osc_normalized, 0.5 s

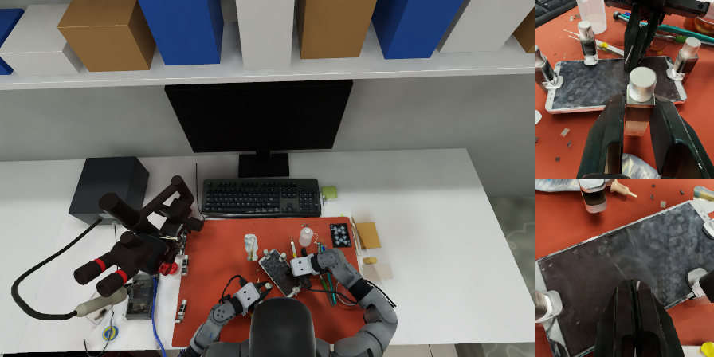R 227 -23 28, -16 75 -64, 97 23 3, 0. L 178 47 69, 50 -77 -40, -84 -55 0, 16. Camera 74 25 978, 47 3 -88, 2 -100 -2

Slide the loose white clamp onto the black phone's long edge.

[0.001, 0.000, -0.004, 0.000, 0.000, 0.000, 0.99, -0.013, -0.028, -0.045, -0.008, -0.005, 0.063, 1.00]
